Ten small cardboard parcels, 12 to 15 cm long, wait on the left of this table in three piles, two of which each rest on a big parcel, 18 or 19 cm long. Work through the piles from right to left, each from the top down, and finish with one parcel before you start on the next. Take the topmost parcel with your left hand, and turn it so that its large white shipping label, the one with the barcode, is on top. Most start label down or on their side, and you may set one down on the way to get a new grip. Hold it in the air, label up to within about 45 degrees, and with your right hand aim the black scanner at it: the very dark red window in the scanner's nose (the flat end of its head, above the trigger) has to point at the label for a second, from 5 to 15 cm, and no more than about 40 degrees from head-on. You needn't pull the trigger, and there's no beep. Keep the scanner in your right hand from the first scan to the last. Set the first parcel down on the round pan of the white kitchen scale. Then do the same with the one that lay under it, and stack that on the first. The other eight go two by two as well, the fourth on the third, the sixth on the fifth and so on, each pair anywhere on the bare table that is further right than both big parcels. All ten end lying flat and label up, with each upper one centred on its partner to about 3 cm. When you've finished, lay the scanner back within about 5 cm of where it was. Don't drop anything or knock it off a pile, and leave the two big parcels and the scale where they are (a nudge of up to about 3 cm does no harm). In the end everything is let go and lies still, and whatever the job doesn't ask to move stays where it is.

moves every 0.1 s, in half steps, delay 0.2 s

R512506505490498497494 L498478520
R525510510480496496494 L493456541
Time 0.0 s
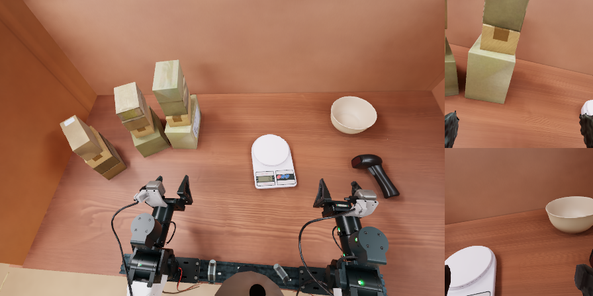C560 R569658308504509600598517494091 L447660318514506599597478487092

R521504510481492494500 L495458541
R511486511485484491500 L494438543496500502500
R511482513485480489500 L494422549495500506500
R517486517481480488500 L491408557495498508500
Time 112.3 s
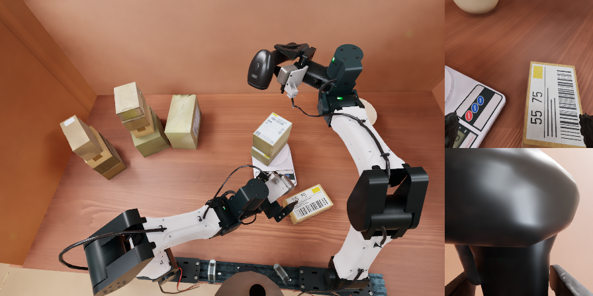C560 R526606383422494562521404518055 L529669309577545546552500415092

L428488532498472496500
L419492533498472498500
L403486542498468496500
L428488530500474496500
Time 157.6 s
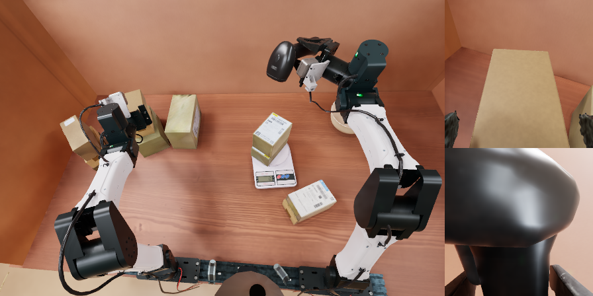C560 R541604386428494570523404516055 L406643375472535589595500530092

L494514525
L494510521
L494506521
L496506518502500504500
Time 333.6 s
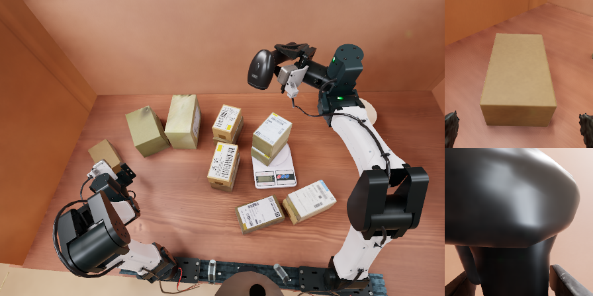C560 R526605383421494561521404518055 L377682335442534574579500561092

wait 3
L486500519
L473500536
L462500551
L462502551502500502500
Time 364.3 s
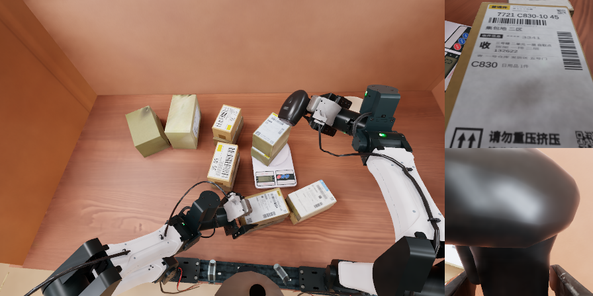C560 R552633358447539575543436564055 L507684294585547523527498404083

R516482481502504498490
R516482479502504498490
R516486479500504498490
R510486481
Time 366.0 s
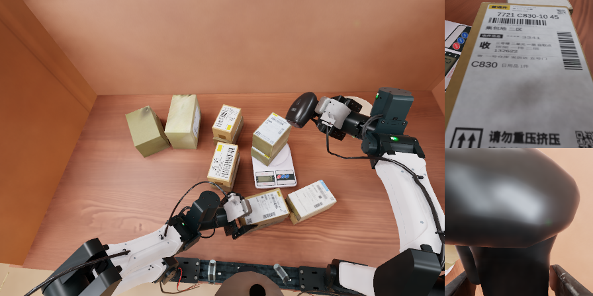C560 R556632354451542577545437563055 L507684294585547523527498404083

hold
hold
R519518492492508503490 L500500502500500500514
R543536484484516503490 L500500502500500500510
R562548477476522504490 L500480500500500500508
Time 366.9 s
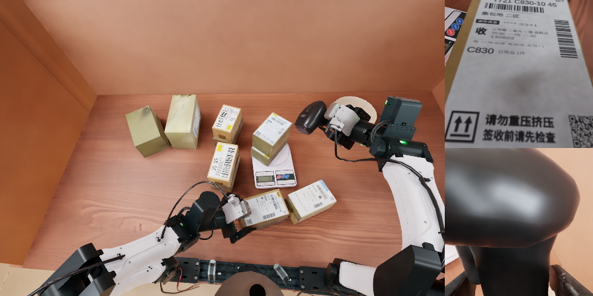C560 R568642349459553574556450566055 L505682292583551521527496404092

R574544476478524500490 L513394513509500491500
R574548476478524500490 L500404526509492489500
R574552478478522500490 L487418537509486489500
R577558479476522500490 L478430544507482491500
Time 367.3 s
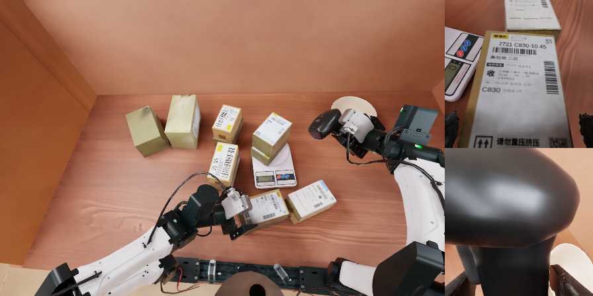C560 R578647344466559573564458564055 L506671293584550522527496404092

R579566479472522502490 L466434549505480494500
R579566481472522500490 L460432554505478494500
R579558481476520500490 L456430554507478493500
R579550483478522498490 L461432558507478493500
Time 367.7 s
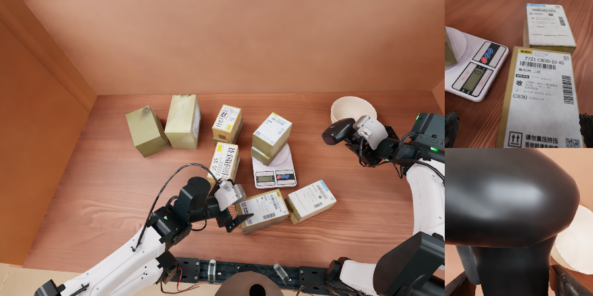C560 R590657338474570566574471560055 L499664301580550533540496409092

R581546485478522498490 L465436563508476495500
R577542487478520498490 L469442563508476497500
R577544489476522498490 L482460544506484499500
R579548487476522498490 L490474525504490500500
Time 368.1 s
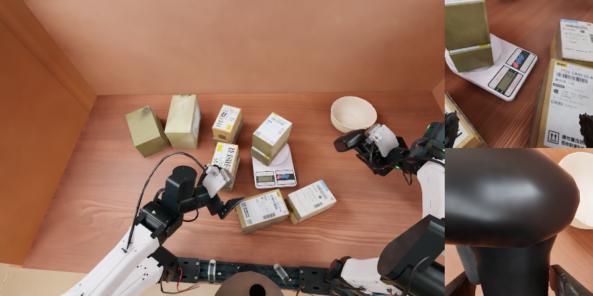C560 R600665334479577560581479555055 L494657310577548543550496414092

R571542490478520498490 L495480514504494500500
R571548486474524498490 L495480514504496500500
R569552486472526500490 L495478514504496500500
R557544491476524500490 L495478512506496499500
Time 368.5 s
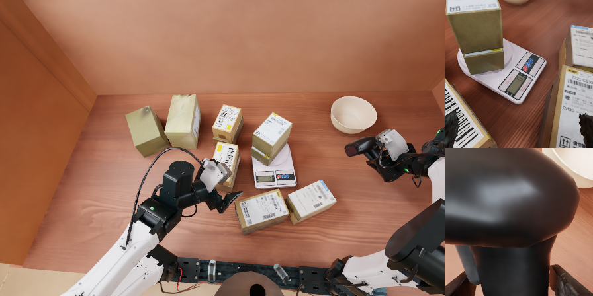C560 R611673331484585551587488548055 L493657311575548545552497415092

R555550489472528500490 L499482510506496499500
R555556489468530501490 L499490506
R551566490464536503490 L498492504
R545572490462538503490 L500494502
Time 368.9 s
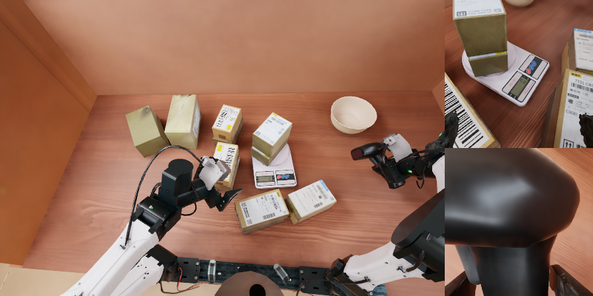C560 R616680329487590541592494540055 L492655313575548546554498416092

R532550493472530500490
R524542500484520497490
R518540502492512497490
R514546505494506497490
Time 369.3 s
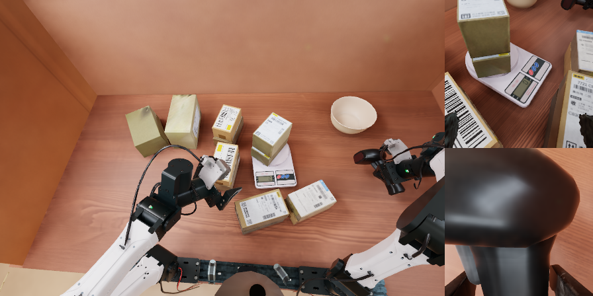C560 R621689327491595530597501526055 L492655313574548547554498416092

R506554497492504501490
R499554492490504503490
R497548492492502503490
R499544494492502501490
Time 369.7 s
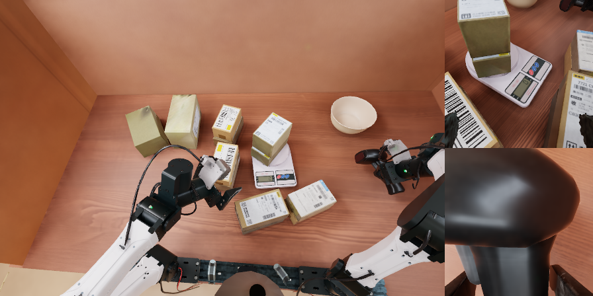C560 R622693327492595530597500525055 L492654313574548547554499416092

R499542494492502501490
R499544494492502501490
R499544494492502503490
R497538494492502503490
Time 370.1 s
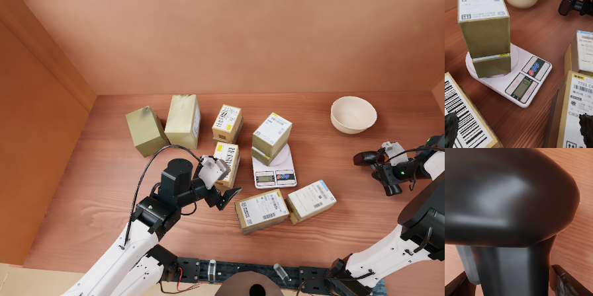C560 R622696328493595530597500525055 L492654313574547547554499416092

R497532494492502503490
R497526494492502501490
R500524496494502501490
R500524496494502501490
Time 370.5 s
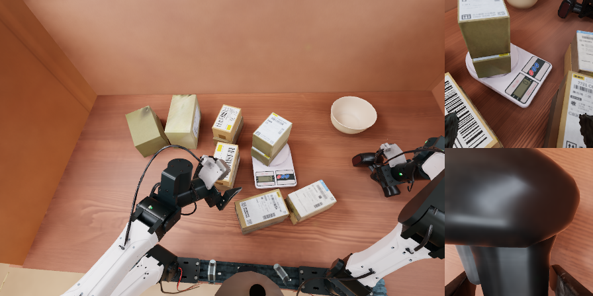C560 R622698327493595530597500525055 L492654313574547547554499416092

R499524494492502501490
R497522494494502501490
R498514496
R498506500
hold
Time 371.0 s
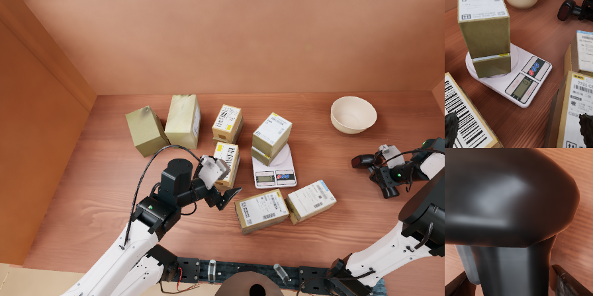C560 R622700327493596528597501524055 L492654313574547547554499416092

hold
hold
R498502500500500502527
R498502500500500502527
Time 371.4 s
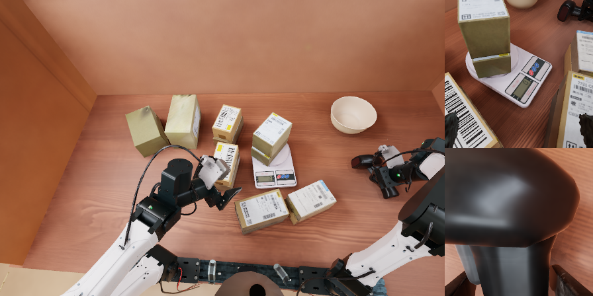C560 R622700327493596527597500523057 L492654313574547547554499416092

R498500500500500502522
hold
hold
hold
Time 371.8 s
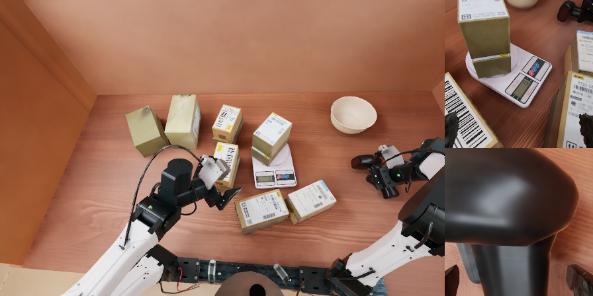C560 R622701327493596527597501523080 L492654313574547547554499416092

hold
R500476500
R500450500
R504416506
R515382517507500491500
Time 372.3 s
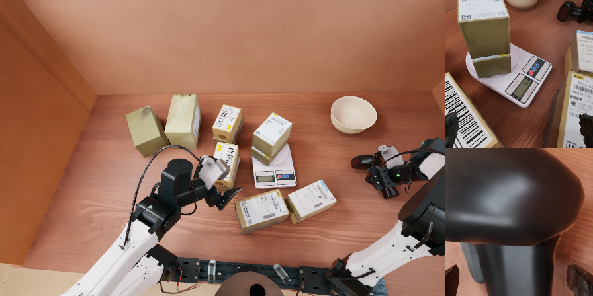C560 R620700325489597523597506523080 L492654313574547547554499416092

R520360520511500489500
R520350520513500487500
R518386519513500487500
R515426515513500487500
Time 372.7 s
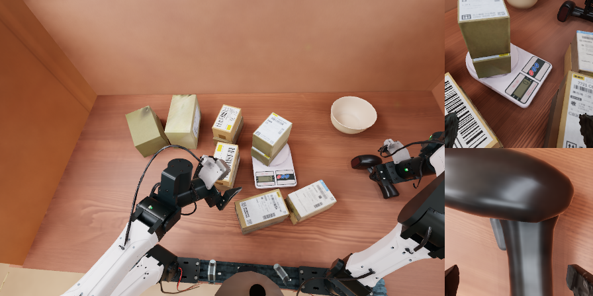C560 R621684326488597523597506523080 L492654313574547547554499416092

R509456507509500491500
R506464505507500493500
R504464504505500494500
R506464503507500493500
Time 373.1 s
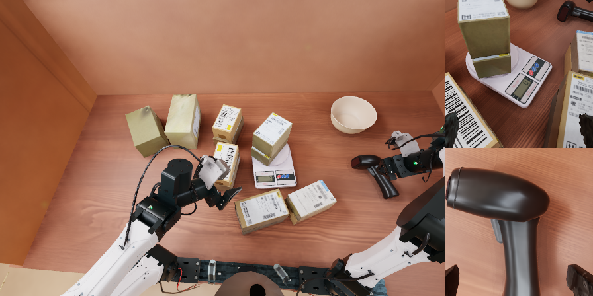C560 R622682327490596525597504523080 L492654313574547547554499416092

R506464505507500493500
R506472505505500494500
R504486504
hold
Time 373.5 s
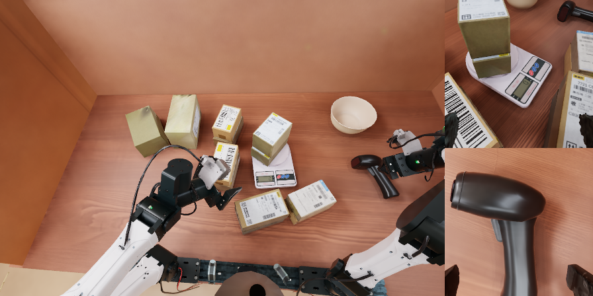C560 R623677327493596528597501523080 L492654313574547547554499416092

R500504498
hold
hold
hold
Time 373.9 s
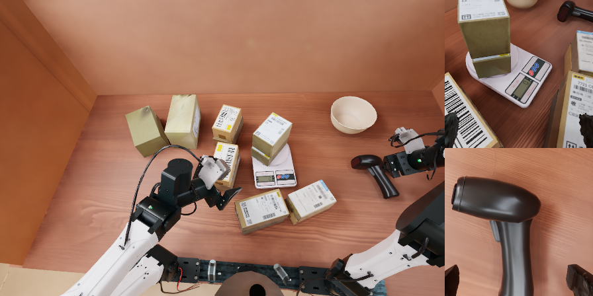C560 R623677327493596528597501523080 L492654313574547547554499416092

hold
hold
hold
hold
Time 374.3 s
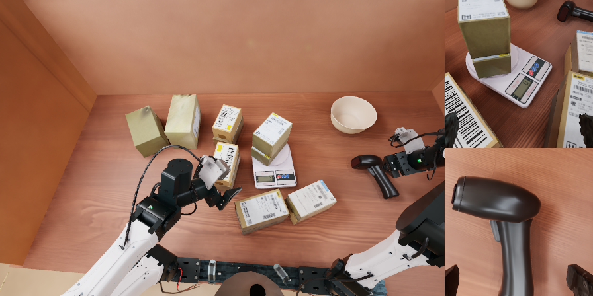C560 R623677327493596528597501523080 L492654313574547547554499416092

hold
hold
hold
hold
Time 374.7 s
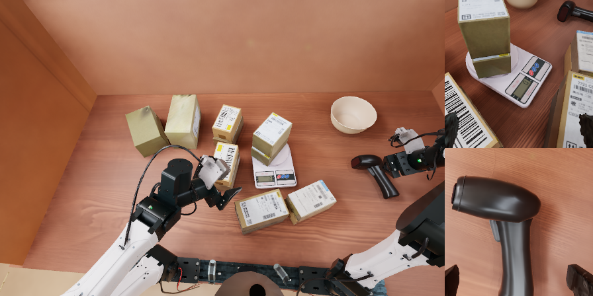C560 R623677327493596528597501523080 L492654313574547547554499416092

hold
hold
hold
hold
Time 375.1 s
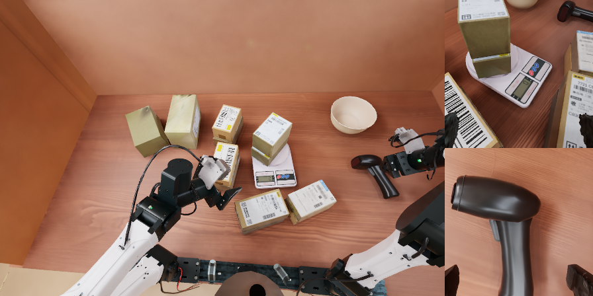C560 R623677327493596528597500523080 L492654313574547547554499416092

done
